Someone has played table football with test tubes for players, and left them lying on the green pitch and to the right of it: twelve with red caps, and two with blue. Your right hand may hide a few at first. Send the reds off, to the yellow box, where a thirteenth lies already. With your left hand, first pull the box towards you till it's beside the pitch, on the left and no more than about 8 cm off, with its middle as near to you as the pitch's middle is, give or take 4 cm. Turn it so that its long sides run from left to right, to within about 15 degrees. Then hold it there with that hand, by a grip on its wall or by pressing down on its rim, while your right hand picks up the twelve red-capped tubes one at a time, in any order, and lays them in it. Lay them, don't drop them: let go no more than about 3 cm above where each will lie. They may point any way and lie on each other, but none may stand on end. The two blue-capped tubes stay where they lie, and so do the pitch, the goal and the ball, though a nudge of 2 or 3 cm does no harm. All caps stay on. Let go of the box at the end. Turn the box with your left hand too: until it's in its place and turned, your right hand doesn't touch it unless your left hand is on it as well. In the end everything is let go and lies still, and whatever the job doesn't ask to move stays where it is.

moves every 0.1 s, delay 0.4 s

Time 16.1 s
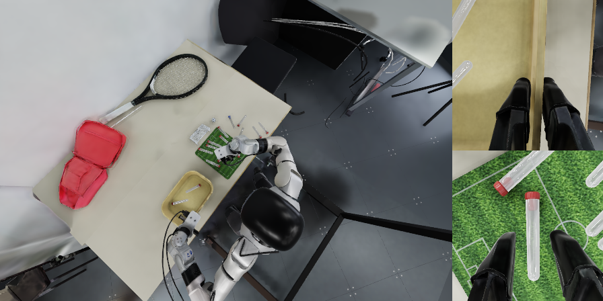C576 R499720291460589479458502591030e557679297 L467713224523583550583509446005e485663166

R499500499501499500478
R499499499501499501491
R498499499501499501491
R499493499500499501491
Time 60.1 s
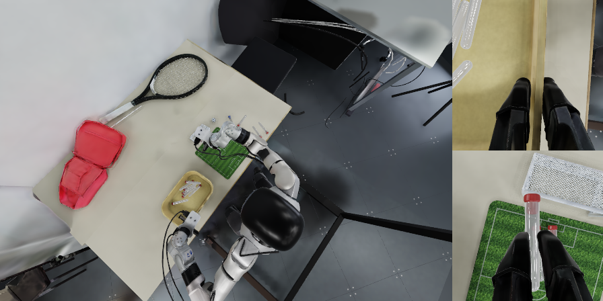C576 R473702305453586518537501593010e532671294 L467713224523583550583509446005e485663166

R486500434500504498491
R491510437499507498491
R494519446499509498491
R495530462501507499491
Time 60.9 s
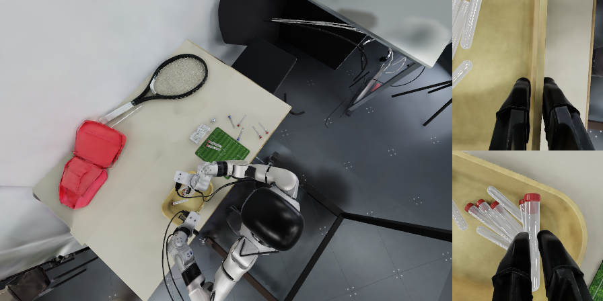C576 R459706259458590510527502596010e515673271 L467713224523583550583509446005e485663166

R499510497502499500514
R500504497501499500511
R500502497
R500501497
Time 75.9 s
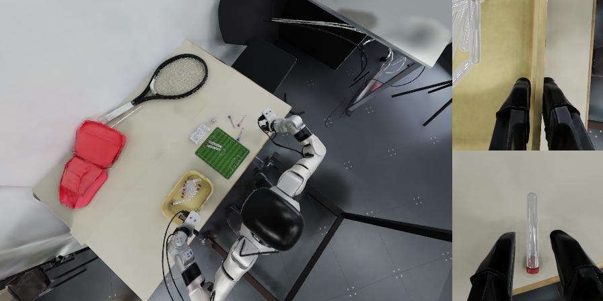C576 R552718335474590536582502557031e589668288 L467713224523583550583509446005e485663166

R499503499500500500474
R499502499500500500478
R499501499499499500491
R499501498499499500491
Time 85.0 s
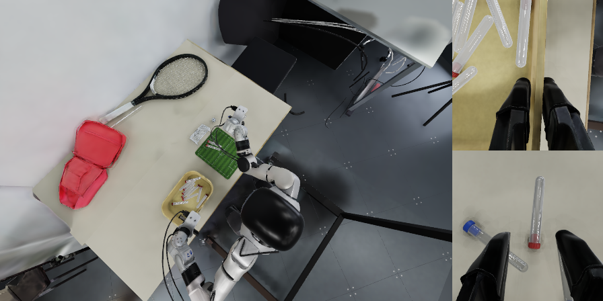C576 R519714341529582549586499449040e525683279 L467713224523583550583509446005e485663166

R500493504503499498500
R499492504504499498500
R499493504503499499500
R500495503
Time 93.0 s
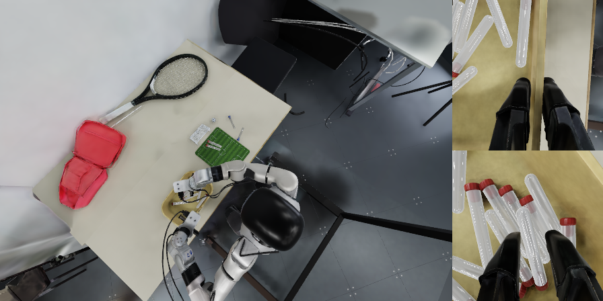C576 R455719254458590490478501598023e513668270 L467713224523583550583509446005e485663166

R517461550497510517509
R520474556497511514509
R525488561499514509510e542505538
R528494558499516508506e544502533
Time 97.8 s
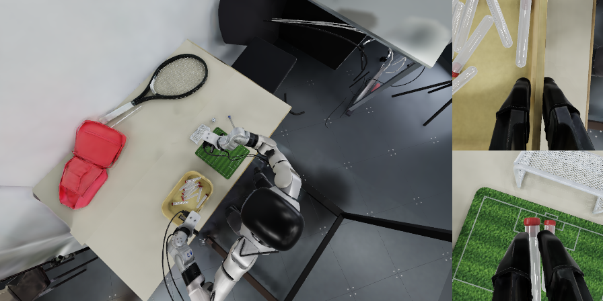C576 R479712308443579521534500594010e544678295 L467713224523583550583509446005e485663166

R467477451497500493491
R467485442497499492491
R471494440497500490491
R479503437498500490491
R485505434499500491491
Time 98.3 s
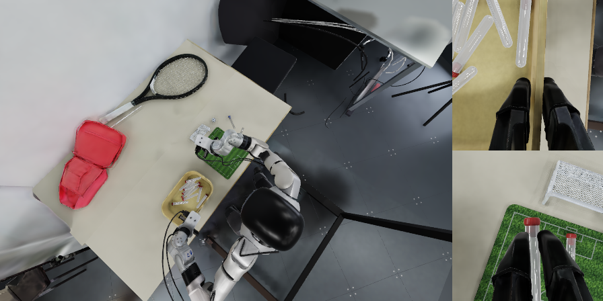C576 R471704298444580520533500594010e534677292 L467713224523583550583509446005e485663166

R493516438499499492491
R496524444500499493491
R498535460501500495491
R499542473502500497491e500512477
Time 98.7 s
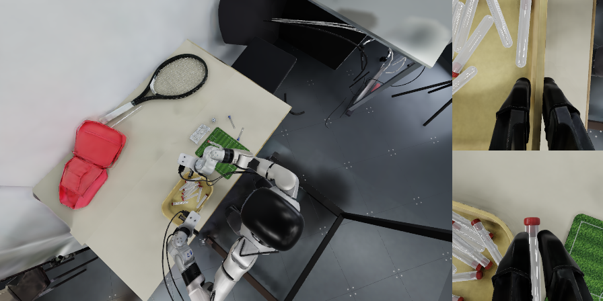C576 R460700275451586515531501595010e519673279 L467713224523583550583509446005e485663166

R499537486503500498491
R498529492503499499491
R498517498503499500514
R499510498502499501514
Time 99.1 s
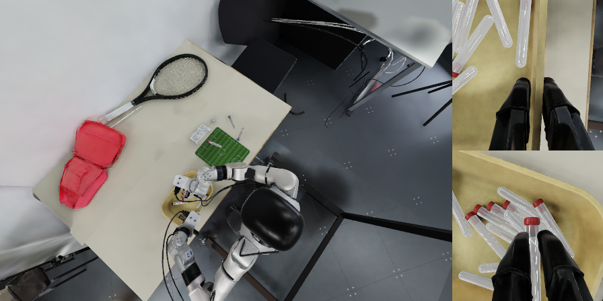C576 R458709256457590511530503595010e515674268 L467713224523583550583509446005e485663166

R501507497502499500510
R500502497
R500501497
R500501497
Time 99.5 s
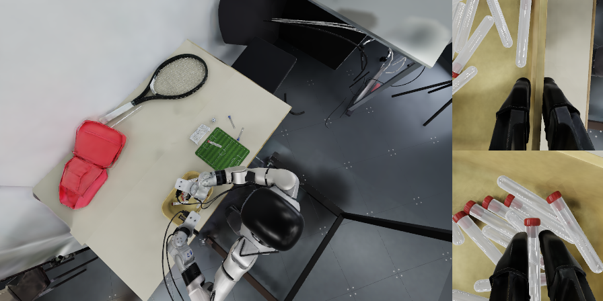C576 R457718254459590512531501595017e515676265 L467713224523583550583509446005e485663166

R500501497
R500501498
hold
hold
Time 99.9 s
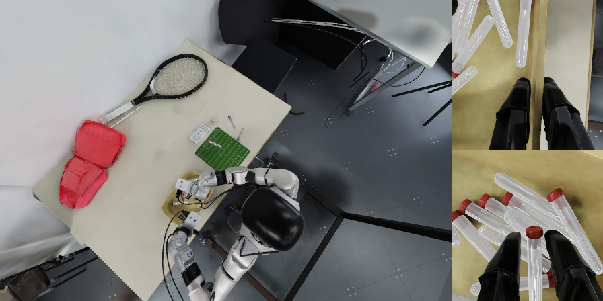C576 R457719254459590513531501595022e515677265 L467713224523583550583509446005e485663166

hold
hold
R501481504501500505500
R501461509503500511500
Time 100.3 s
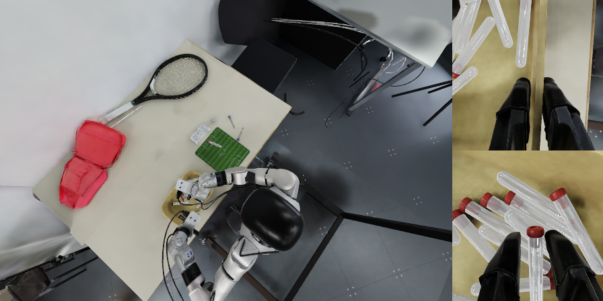C576 R457719254459590513530500595022e515677265 L467713224523583550583509446005e485663166

R502447528503497517505
R502445548504495519505
R509461564503495516509
R514477568502494512507
R524493567501498508508
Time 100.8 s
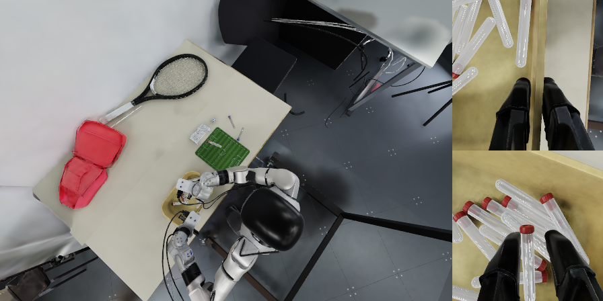C576 R458712256452586516530499595023e518679268 L467713224523583550583509446005e485663166

R531499564500501506505
R537507558500506503505
R539510554500508501500
R538515545499509498500
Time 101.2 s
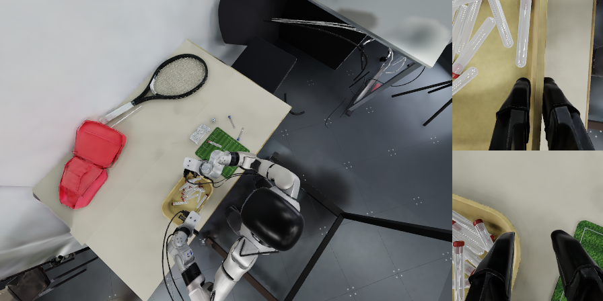C576 R461701277439577518527499596032e524680281 L467713224523583550583509446005e485663166

R537518543498510496500e537495516
R527515532498508497500e528493513
R519513525498506498500
R508507512498503499500
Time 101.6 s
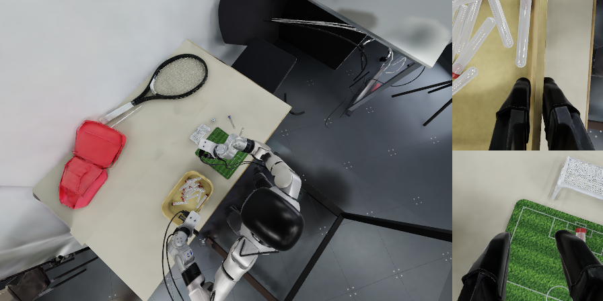C576 R477707300439576522534500594039e541682292 L467713224523583550583509446005e485663166

R505502510
R502498507
R502497506
R502497506
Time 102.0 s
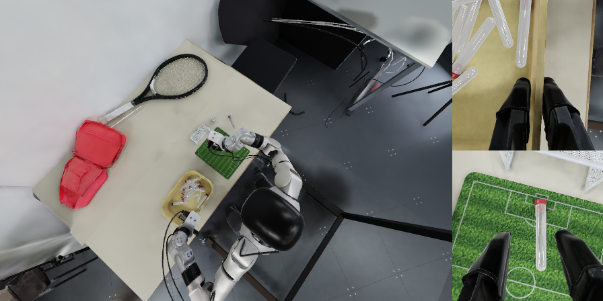C576 R486713309444580524540501591039e550681295 L467713224523583550583509446005e485663166

R501497506
R501497505
R501498504
R500498502
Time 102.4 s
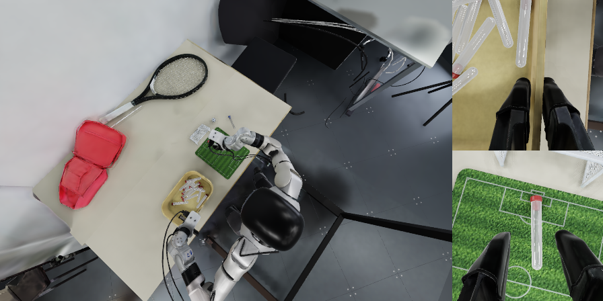C576 R487713310445580524541501591039e551681296 L467713224523583550583509446005e485663166

hold
hold
hold
hold
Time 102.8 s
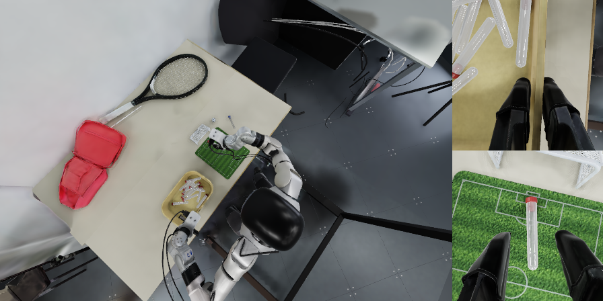C576 R487713311445580524542501591039e551680296 L467713224523583550583509446005e485663166

R498509502498500494491
R495518504495499488491
R495526502494499486494
R500532501494499486500
R501525500496500490500
R501517500498500493500
R500509499499499496491
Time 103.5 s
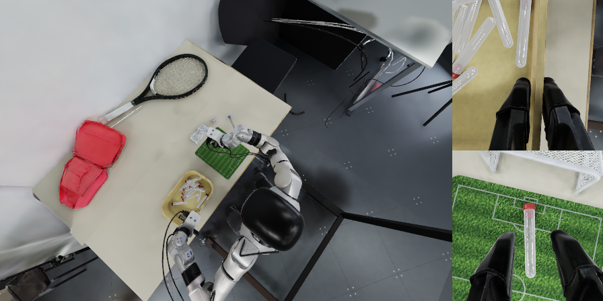C576 R485714312450584522542501591031e547678296 L467713224523583550583509446005e485663166

R500505498499499498491
R499502498500499499474
R499501497500499500478
R499501497500499500491
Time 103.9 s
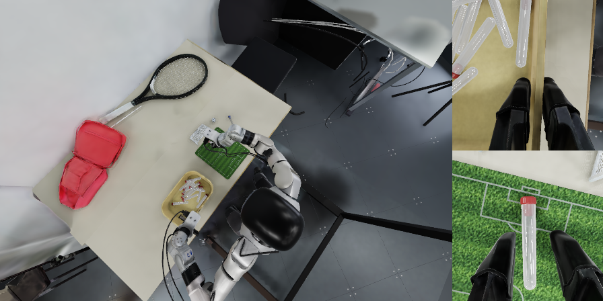C576 R485722313460590518542501591028e542676296 L467713224523583550583509446005e485663166

R499501497500499500491e501496502
R500495497500499501491e504496504
R501489497500500503491
R502480497502500508491
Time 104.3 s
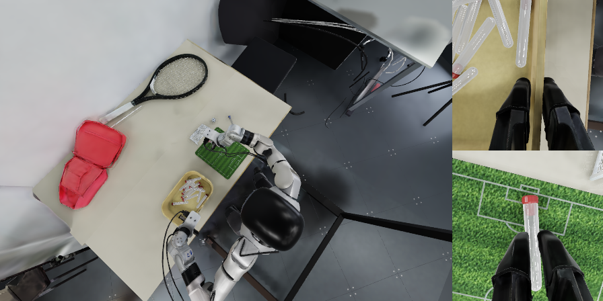C576 R485722313460590518542500591010e541676296 L467713224523583550583509446005e485663166

R503474497504500512491
R501472498505499514491
R498473498505499514491
R498482499503500509491
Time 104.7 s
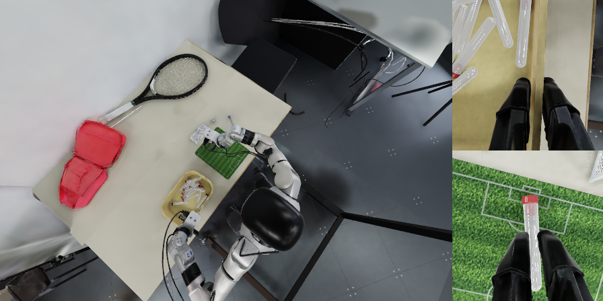C576 R485720312459589519542500591010e543675297 L467713224523583550583509446005e485663166

R498490499501500505491
R499495501
R500498501
R501499501
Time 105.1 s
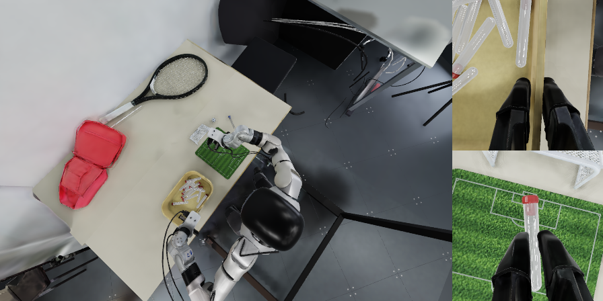C576 R486713312448582524541500591010e550677297 L467713224523583550583509446005e485663166

hold
hold
hold
hold
hold
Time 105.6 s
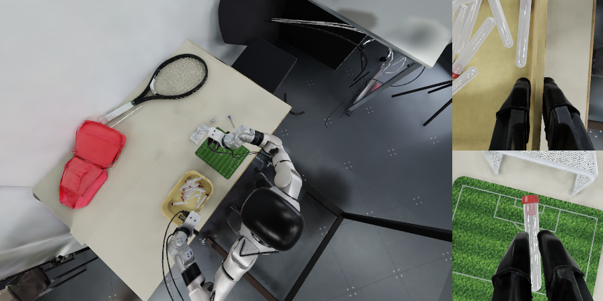C576 R486711312445580525541500591010e551678297 L467713224523583550583509446005e485663166

R490488489502500503491
R479475477503500505491
R464466458502498506491
R457465448502497506491
R460477438501494501491
R465488434500493497491
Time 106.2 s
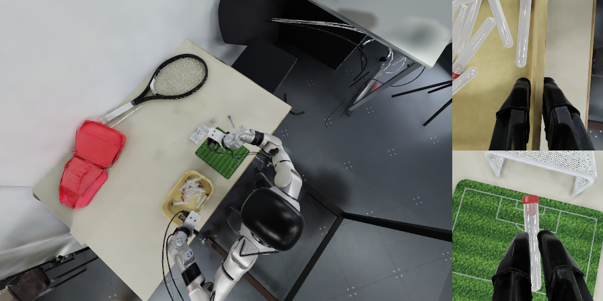C576 R484709310444579526542500591010e549678297 L467713224523583550583509446005e485663166

R475499428499487493491e459499467
R483505425499483492491e465499465
R494518433500481489491
R499528439501480487491
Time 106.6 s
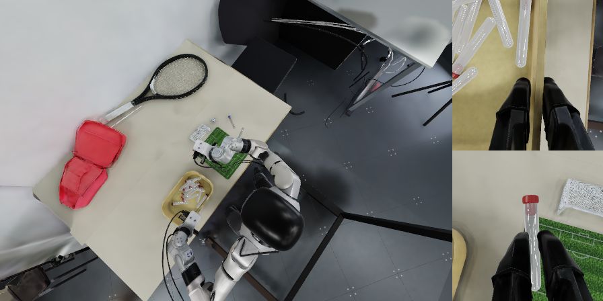C576 R468697291437574524537501593010e534678291 L467713224523583550583509446005e485663166

R502542454501484485491
R501549467501488485491
R501545485503493488491
R500536492503496491491e494501485
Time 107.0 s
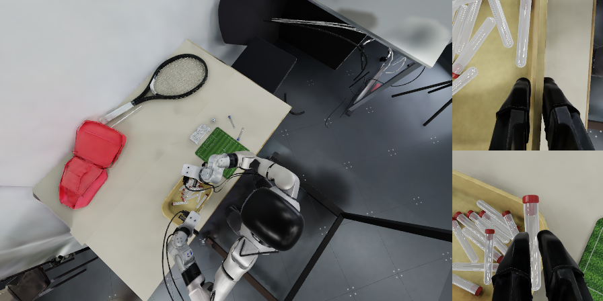C576 R462699266441580509518502598010e522677280 L467713224523583550583509446005e485663166

R500522496503497495514e497502489
R500512497502498498514
R501505500502498499510
R502504498
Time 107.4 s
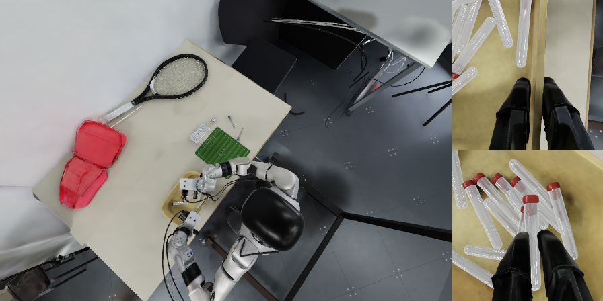C576 R462714255454589501506502600010e518677274 L467713224523583550583509446005e485663166

R502504498
R502503498
R502503498
R503503498
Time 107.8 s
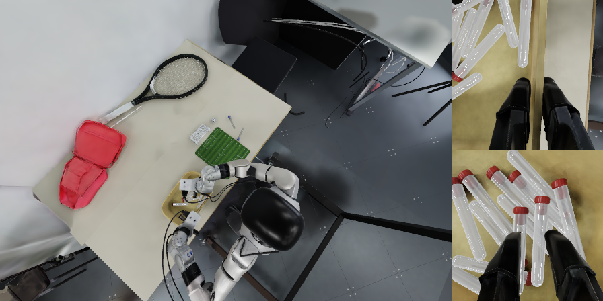C576 R461717255456590501505501600022e518677272 L467713224523583550583509446005e485663166

R502503498
R502503498
R502503499
R502502499
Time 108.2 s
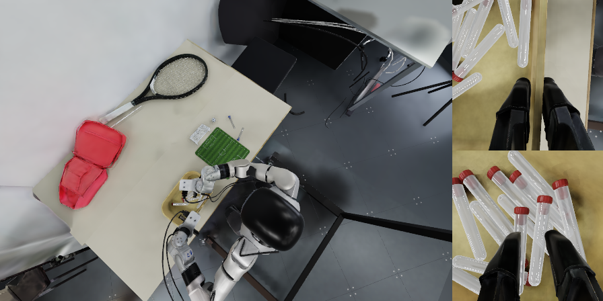C576 R461718255456590501505501600022e518677272 L467713224523583550583509446005e485663166

R502502499
R502502499
R502502499
R502502499
R502502500
R501502500
R501502500
R501502500
R501502500
R501502500
R501501501
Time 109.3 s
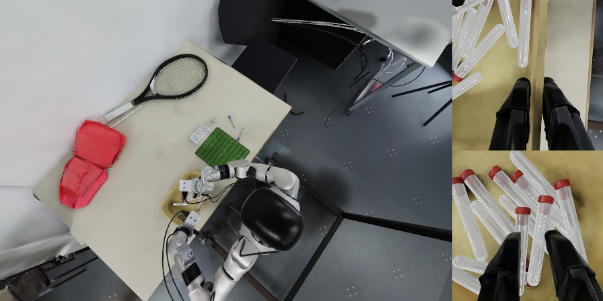C576 R461718254456590502504500600022e518677272 L467713224523583550583509446005e485663166

R501501501
hold
hold
R501485502500499504500 L500500500500500500524
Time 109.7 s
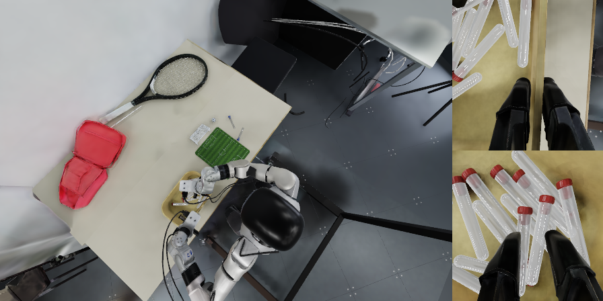C576 R461718254456590501504500600022e518677272 L467713224523583550583509446005e485663166

R501470503500498508500 L500500500500500500524
R503450509498493516500 L496485499503500500517
R501435513497488522500 L491470499506501502500
R506446519496484521506 L487462492508501500500
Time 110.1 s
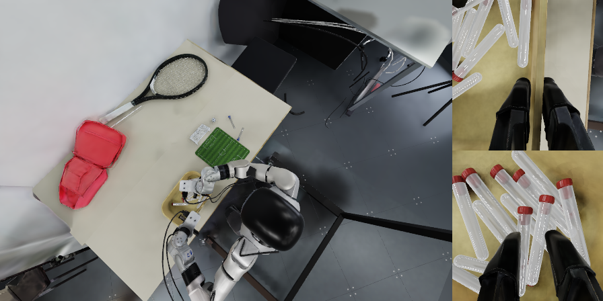C576 R462718254456590502504500600022e518677272 L467714223524583550584508446008e485663166

R508462519496482518506 L483459489510501499500
R512477526496484515506 L482466490510500500500
R512483532498487514500e536490539 L483473491509501501500
R514486538499492510500e539482540 L489483497506501502500
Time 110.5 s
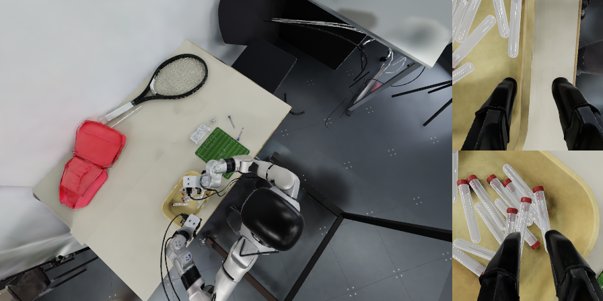C576 R465705259444583498494499600024e523679279 L467711220527583548584504446028e486660165

R513487537500495507500 L493490501504500502500
R508488521498496504500 L496493504504500502500e498490501
R504488519500499502500 L496494504503500502500e498489502
R499488510 L497494505503501502500
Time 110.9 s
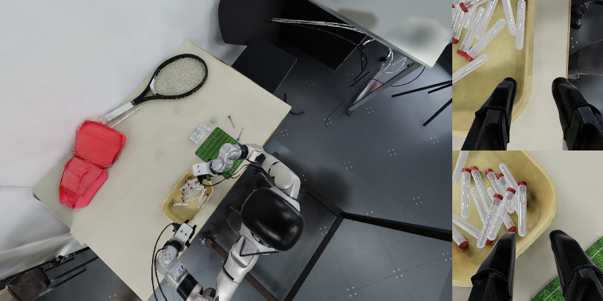C576 R472701271436575485478501597030e533678290 L463702215530579554584505445028e487658164

R496489506501500504500e504489506 L497495505504500502500
R494489503501500504500e502492504 L498496503
R493488501500500505500 L498497502
R493488499499500505500 L498498501
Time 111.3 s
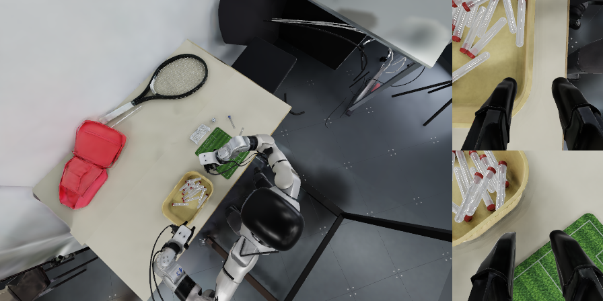C576 R477701279437575481474502597030e542673298 L463701214531578554583505445028e487656164

R494488500499500505500
R495490500500500504500
R497493500
R498496501
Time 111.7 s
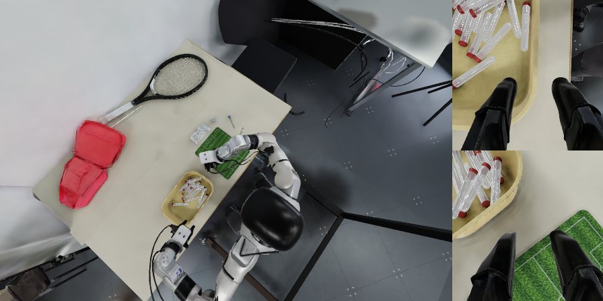C576 R477701280437576483474501597030e543671299 L462700215530577556583508445028e487656164

R499498501
hold
hold
hold
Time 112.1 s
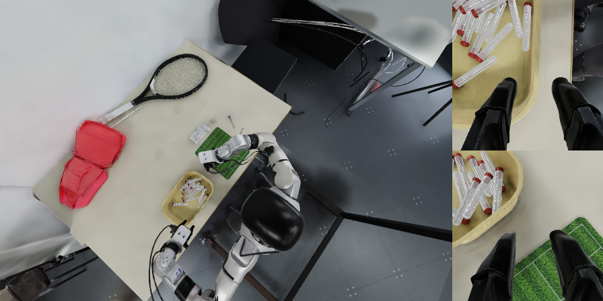C576 R476698280435574482474501596030e542671299 L462700215530577556583508445028e487656164

hold
hold
hold
hold
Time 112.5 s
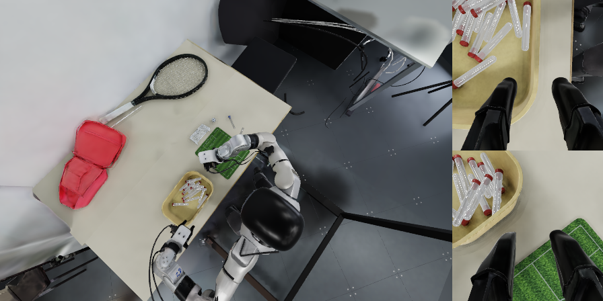C576 R476698280435573482474500596030e542671299 L462700215530577556583508445028e487656164

hold
hold
hold
hold
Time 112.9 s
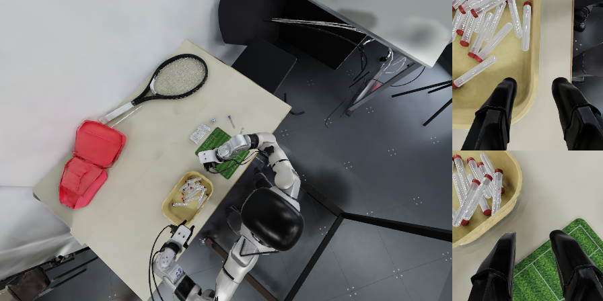C576 R476698280435573482474500597030e542671299 L462700215530577556583508445028e487656164

hold
hold
hold
hold
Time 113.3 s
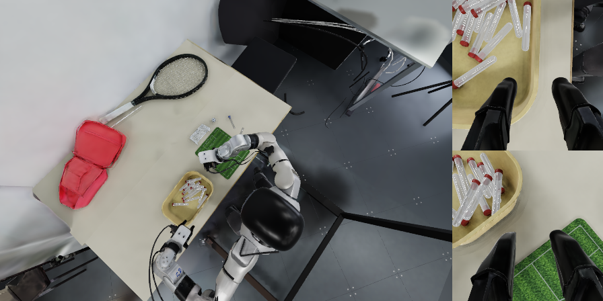C576 R476698280435573482474500597030e542671299 L462700215530577556583508445028e487656164

done
